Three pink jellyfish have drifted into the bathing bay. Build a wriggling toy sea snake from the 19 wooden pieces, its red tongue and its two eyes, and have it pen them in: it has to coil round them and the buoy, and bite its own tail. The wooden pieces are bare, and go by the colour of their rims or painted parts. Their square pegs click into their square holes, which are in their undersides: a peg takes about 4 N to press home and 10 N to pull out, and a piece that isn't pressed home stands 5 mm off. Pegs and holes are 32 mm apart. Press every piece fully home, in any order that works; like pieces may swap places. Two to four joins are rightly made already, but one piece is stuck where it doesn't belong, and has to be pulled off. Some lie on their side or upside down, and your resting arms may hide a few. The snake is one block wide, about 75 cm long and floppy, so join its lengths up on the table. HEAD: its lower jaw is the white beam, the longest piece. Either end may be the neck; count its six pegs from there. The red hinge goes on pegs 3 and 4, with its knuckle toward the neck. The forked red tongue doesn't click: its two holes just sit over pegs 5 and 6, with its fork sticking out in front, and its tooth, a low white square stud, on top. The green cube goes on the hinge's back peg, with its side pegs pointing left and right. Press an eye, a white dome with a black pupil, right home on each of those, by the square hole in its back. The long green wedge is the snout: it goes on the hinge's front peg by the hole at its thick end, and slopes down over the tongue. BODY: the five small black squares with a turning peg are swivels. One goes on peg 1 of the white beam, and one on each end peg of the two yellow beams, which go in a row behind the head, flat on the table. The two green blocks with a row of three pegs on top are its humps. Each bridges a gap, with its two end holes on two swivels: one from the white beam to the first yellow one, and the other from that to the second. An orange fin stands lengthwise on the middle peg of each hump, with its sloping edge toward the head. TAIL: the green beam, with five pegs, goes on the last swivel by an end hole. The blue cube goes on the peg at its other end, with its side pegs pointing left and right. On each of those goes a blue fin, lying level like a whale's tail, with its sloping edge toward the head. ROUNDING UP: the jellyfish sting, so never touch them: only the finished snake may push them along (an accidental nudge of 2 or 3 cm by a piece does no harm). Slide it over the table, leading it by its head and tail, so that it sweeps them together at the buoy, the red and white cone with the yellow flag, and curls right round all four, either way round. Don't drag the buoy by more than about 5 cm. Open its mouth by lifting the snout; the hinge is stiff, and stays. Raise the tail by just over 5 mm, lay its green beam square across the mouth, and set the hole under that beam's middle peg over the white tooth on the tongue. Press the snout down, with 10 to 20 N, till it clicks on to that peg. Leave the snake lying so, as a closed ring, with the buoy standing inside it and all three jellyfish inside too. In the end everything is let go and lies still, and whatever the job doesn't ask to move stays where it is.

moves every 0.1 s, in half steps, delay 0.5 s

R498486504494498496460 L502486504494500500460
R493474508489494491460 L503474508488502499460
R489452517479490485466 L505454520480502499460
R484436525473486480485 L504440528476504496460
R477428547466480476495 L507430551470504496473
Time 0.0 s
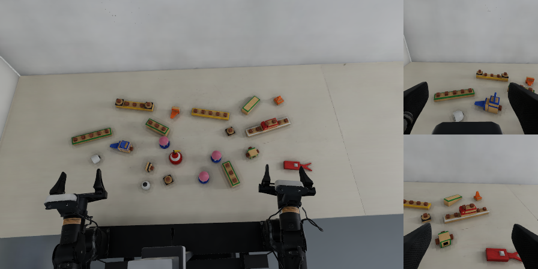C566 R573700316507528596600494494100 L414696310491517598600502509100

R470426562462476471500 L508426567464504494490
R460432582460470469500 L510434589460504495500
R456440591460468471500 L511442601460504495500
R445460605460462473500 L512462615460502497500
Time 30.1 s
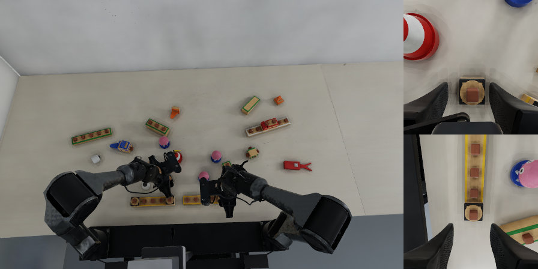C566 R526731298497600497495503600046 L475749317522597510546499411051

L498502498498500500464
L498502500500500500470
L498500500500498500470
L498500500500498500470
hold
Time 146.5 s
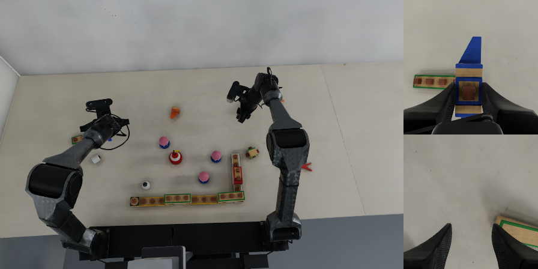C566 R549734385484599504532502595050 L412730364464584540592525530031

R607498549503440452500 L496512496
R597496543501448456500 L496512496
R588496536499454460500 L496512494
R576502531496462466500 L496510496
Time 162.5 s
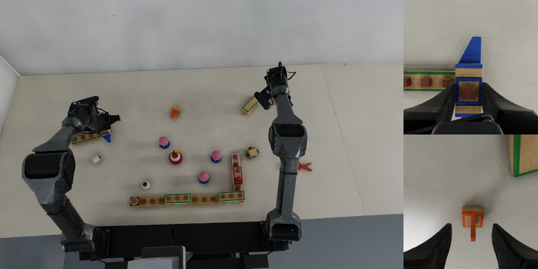C566 R587740404531593518450500586050 L408738365495598521595498530031

L501490508
L501492508
L499492508
L499492508
L499494508
L501496508
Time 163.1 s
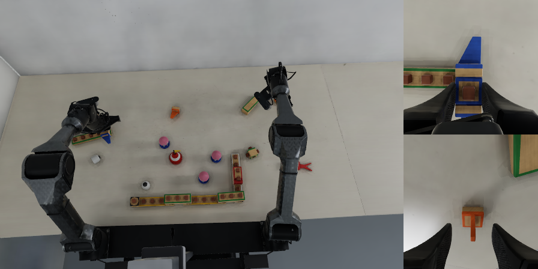C566 R587740404531593518450500586050 L408738364495598519595499530031

L500496506
L500496506
L500498506
L500498504
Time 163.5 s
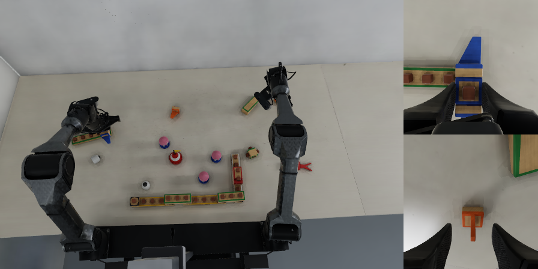C566 R587740404531593518450500586050 L408738364495598519595499530031

hold
hold
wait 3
L504502498500502500490
L506504496
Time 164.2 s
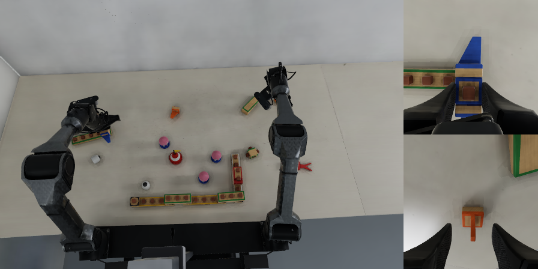C566 R587740404531593518450500586050 L408737365495598520595498530031

L504504496
L502504494
L498506494
L494508494
L494508494
L499510492
L499510492
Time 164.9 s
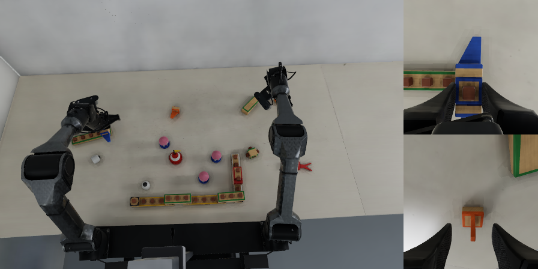C566 R587740404531593518450500586050 L408737365495598522596498529031

L499510492
L499510492
L497512492
L498510494
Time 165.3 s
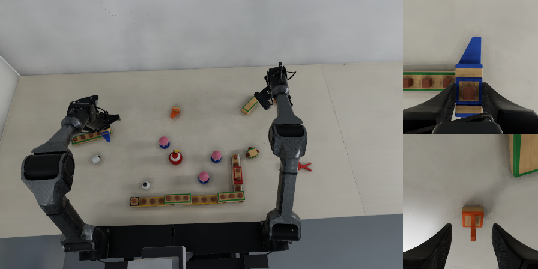C566 R587740404531593518450500586050 L408737365496597522596498528031

L498510496
L498512498
L498518496
L498516496
L498516496
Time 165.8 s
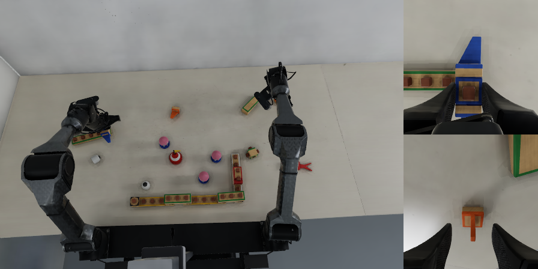C566 R587740404531593518450500586050 L409737365496598522596498528031

L498514496
L498512496
L498512496
L498512496
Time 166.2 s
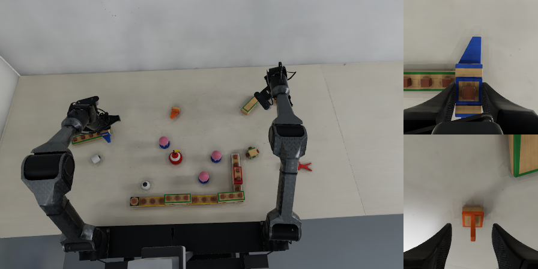C566 R587740404531593518450500586050 L409738365496597522596498528031

L498510496
L498510496
L498510496
L498510496
L498508496
L500500496
L504494496
L506488494
L504488494
L504490496
L500492498
L496494498
L498494498
L498494498
L500496496
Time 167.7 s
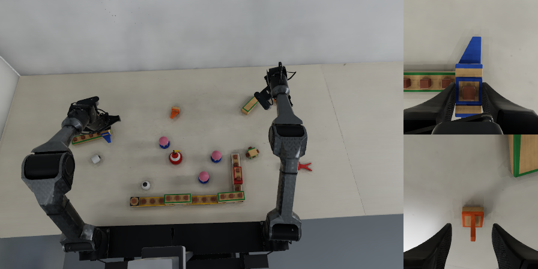C566 R587740404531593518450500586050 L408738365496597522596498528031

L500494496
L500492500
L500492500
L500492502
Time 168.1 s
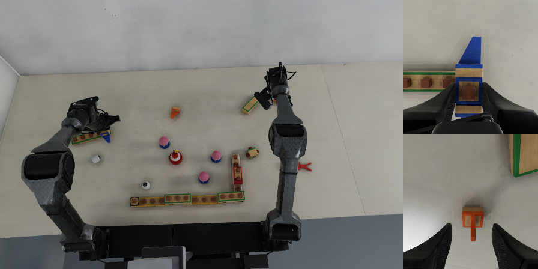C566 R587740404531593518450500586050 L408738365496597522596498529031

L500494502
L500498502
L500504502
L500504502
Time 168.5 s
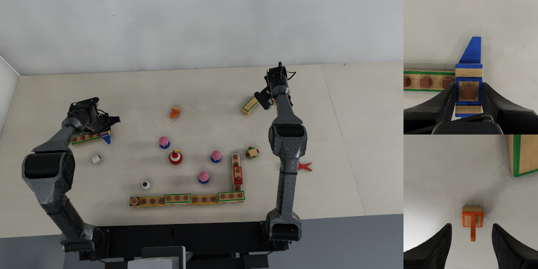C566 R587740404531593518450500586050 L408739364496598520596498529031

hold
hold
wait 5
L500504502
L500508500500504500490
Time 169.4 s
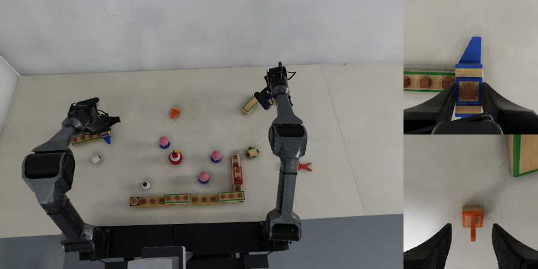C566 R587740404531593518450500586050 L408740364496598520596498529031

L500514494
L501520488494502500490
L503524484492500499490
L503526480490500499490
L504532476488500499490
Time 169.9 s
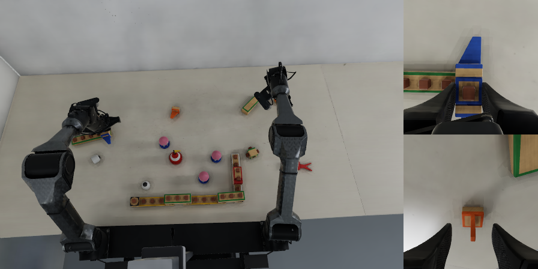C566 R587740404531593518450500586050 L408740364496598521596498529031

L504536470484500499490
L504540466482500499490
L505546462480500499490
L505544462482500499490
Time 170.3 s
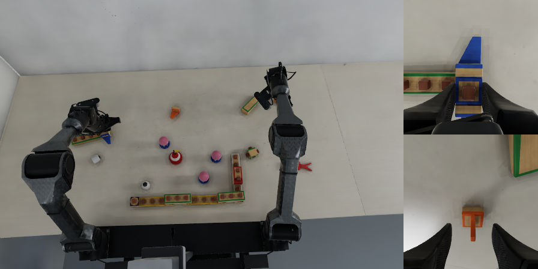C566 R587740404531593518450500586050 L408740364496597522596498527031

L505546460480500499490
L505550456478500499490
L505552454478500499490
L505556452476500498490
L505560448474500498490
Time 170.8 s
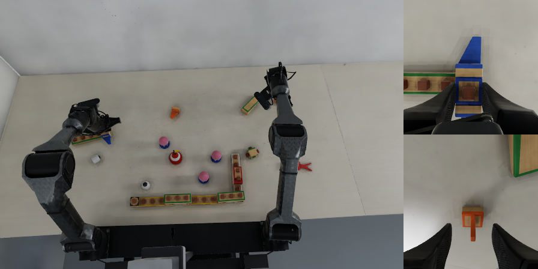C566 R587740404531593518450500586050 L408741364496598522596498527031

L506562446474500498490
L505560448474500498490
L505560448474500498490
L505560448474500498490
L505560448474500498490
L505560448474500498490
L505560448474500498490
L505560448474500498490
L505560448474500498490
R504514504 L504528474488500499490
R509530509 L500498502500500500490
R513540513 L500502500500500500516
R517540513 L500506494498500500516
R515528511 L500506496498500500513
R511518509 L500504496
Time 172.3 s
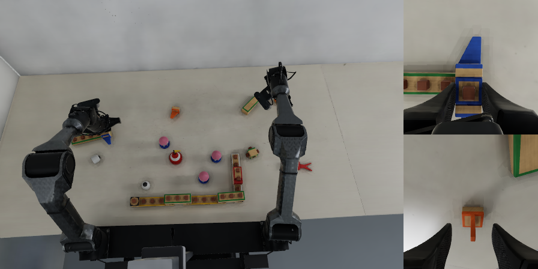C566 R587740404531593518450500586050 L408741364496598522596498527031

R507508509 L500488498
R506502506 L500472498
R506498504 L500454496
R504498504 L500436498
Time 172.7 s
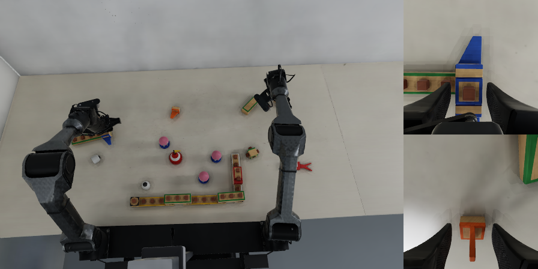C566 R589746405531594517450501587050 L408741364496598521596498527045

R504498502 L500434500
R504498502 L502438500
R504498502502500498460 L502446498
R504498500502500498460 L502452498
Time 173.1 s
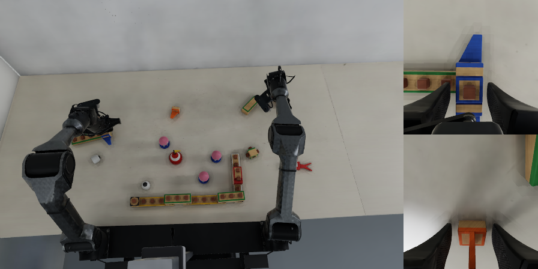C566 R589748406531594517450501587050 L408740363496598520596499528046

R502498500500500498464 L502464498
R500500498500500500470 L502476498
R500498498500500500470 L502484500
R500498498500502500470 L502486500
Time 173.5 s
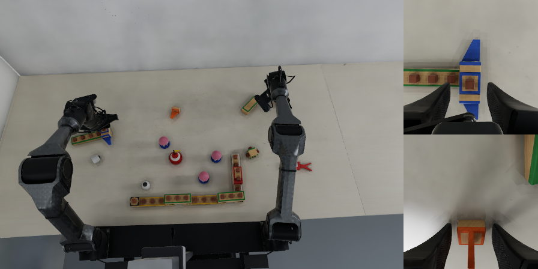C566 R589748406531593518450500586043 L408732364495598521596499527046

L502484500
L502486500
L502488500
L500492500
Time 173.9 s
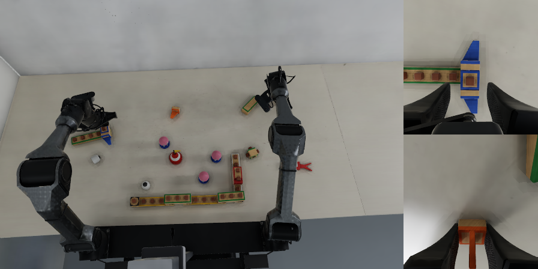C566 R590748406531593518449500586031 L408729364495598520596499527046

L500496500
hold
hold
hold
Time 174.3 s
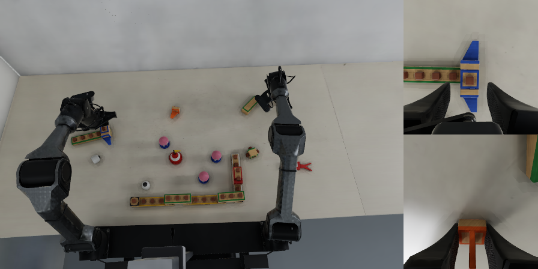C566 R590748406532593518449500586031 L408728364496598520596499528046

R494480500 L493506489496492496500
R488462499 L487512481493482489500
R459450485498500504490 L478522466489470483500
R431444475497502510490 L473530454487460477500
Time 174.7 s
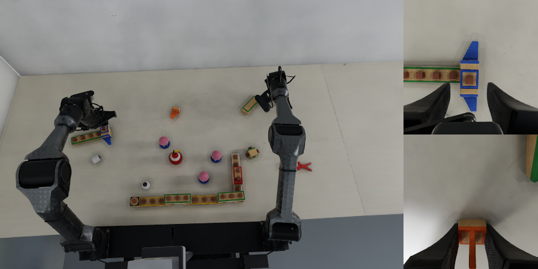C566 R590748406532593518450500586031 L408727364496598521596498528046

R397452455495506514490 L472538442482448471500
R374462439493508520490 L472540434480440467500
R369472423491510519490 L476538432480436465500
R371476413489512519490 L481538431478436464500
R380478404489514517490 L484532435480436465500
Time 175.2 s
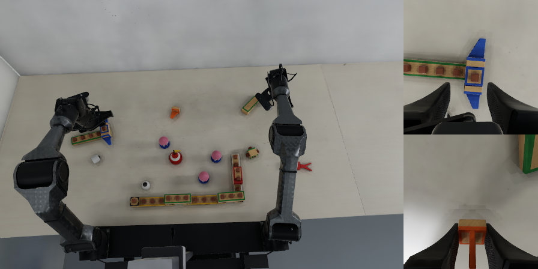C566 R588742405532593518451500587031 L405728361500598518593494537046

R385478398487514517490 L488530437480434463500
R393478389487514515490 L494526441480434463500
R400480383485514515490 L496522444483434461500
R408482376485514513490 L499518448483436461500
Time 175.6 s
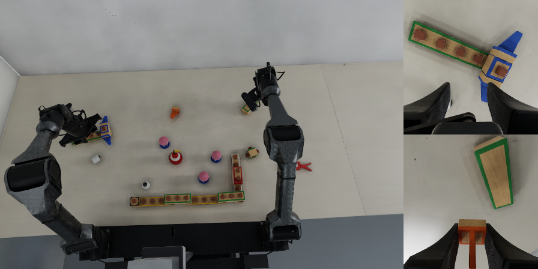C566 R570734396525596514454498589031 L400733352512599511573483566046

R414482372483514511490 L501516452483436461500
R425484365483516509490 L503512458485436461500
R433486361483516509490 L503510460485434459500
R445488356482516507490 L502506464485436459500
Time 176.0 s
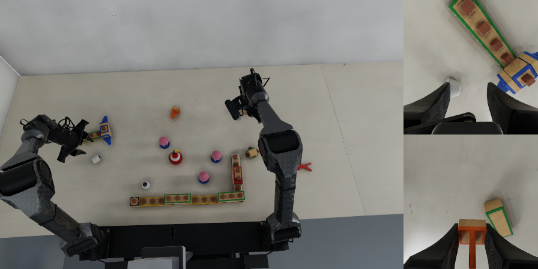C566 R552730379518598507461500592031 L397736343527596510540479589046

R454490353480516505490 L502504468485436459500
R464492349480516503490 L506504476488444463500
R472494348480516501490 L507506480490450465500
R484496349480516499490 L513512487492460469500
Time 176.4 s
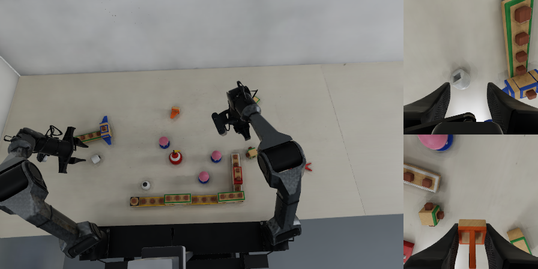C566 R538725356513599498469506595031 L395737336543589518496481598046

R494498351480516499490 L515516493492468473500
R501502370482514499490 L526528498493480482500
R506506386484512497490 L534538502493490487500
R506512408486510497490 L526534500495494492500
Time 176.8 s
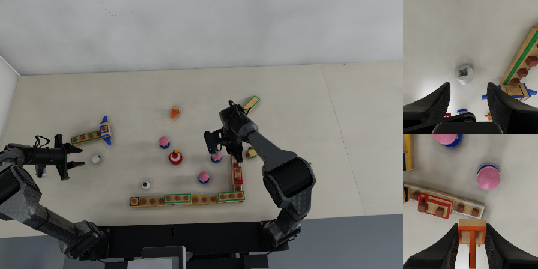C566 R533723335511599490476513596031 L394736333550582529465489593046

R507518424488510497490 L518524499494498496500
R503526450492506497490 L512516495
R498534472494504500490 L512516495494500496500
R493526489 L513514493494500496500
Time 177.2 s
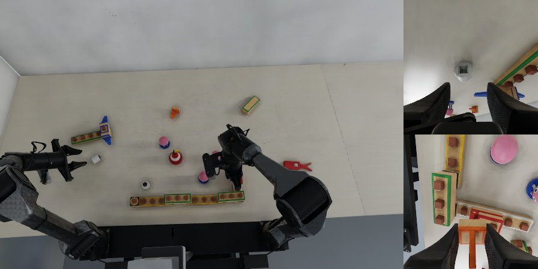C566 R533722312511597481484521596031 L395737333553577536449495586046

R490518495 L511514493
R492512495 L510512495
R492508493 L506508496
R494508494 L504504498
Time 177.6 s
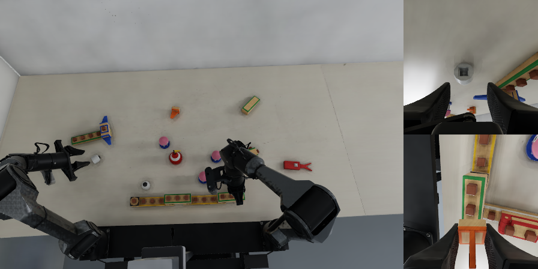C566 R535725301513596475489526596031 L397739333553576537447496585046

R494508494
R494506496
R496504498
hold
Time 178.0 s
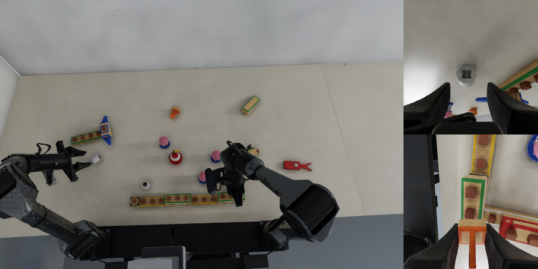C566 R535727301512596476490526596031 L398740333554576536447498585046

hold
hold
hold
R500504500
